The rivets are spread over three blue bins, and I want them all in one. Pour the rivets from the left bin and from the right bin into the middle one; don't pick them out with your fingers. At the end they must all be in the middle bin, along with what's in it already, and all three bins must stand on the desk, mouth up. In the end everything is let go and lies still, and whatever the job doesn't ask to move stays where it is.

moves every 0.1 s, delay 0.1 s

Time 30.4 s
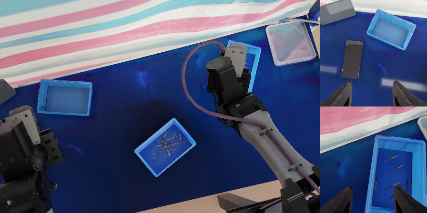C581 R542750322512575565599495487043 L429710269478588543593506536041

R501508507507508500500 L508476482503509499500
R502506506506507500500 L509476486504508499500
R502504506506507500500 L509478489504507499500
R502503505506506499500 L508480490504506499500
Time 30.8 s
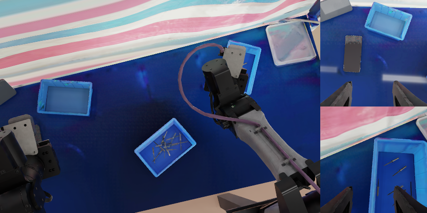C581 R542752324515572567598496482043 L430707264483589542596505529041

R502504504505506499500 L507480490504506500500
R502505503504505499500 L507480491505506500500
R502505503504505499500 L506480491505505500500
R502504503504504499500 L506481494505504500500
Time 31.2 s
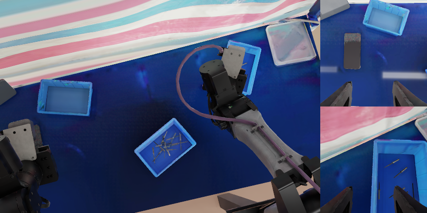C581 R541753325517570569598497479043 L430705261486590542597504525041

R502502502503504499500 L506483497505503500500
R503501502503503500500 L506484498506503500500
R503500502502503500500 L505486499506502500500
R503500502502503499500 L505486499506502501500
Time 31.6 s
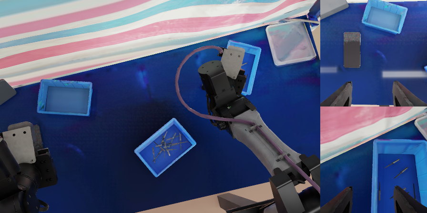C581 R541754325518570569597497478043 L430704260487590542597503524041

R503500502502503499500 L505486499505501501500
R503500502502503499500 L505486499505501501500
R502500502502503499500 L505486500505501501500
R502500502502503499500 L505486500505501501500
R502501502502502499500 L505486500505501501500
R502501502 L504486500505501501500
R502500502 L504486500505501501500
R502501501 L504488500505501501500
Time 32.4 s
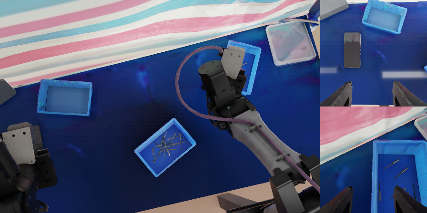C581 R541754325518569570597497477043 L430704260487589543597503523041

R502501501 L504490500504501500500
R502501501 L504490500504501500500
R502501501 L504491500504501500500
R502501501 L504490500504501500500
R502501501 L504490500504501500500
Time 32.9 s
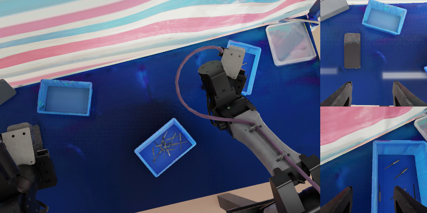C581 R541754325519569570597497477043 L430703260486589543597503523041

R502501501 L505491500504501500500
L504490500504501500500
L504491500504501500500
L504491501504501500500
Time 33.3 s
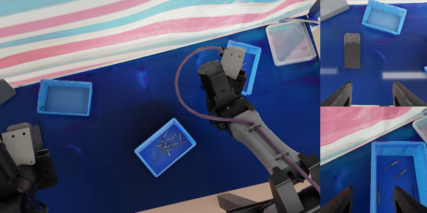C581 R542754325520568570597497476042 L430703260486589543597503523041

L504491501504501500500
L504491501504501500500
L504491500504501500500
R502513507 L504491500504501500500
R504526515 L504491501504501500500
R505527515499501500500 L503492501503501500500
R505526516 L503493501503501500500
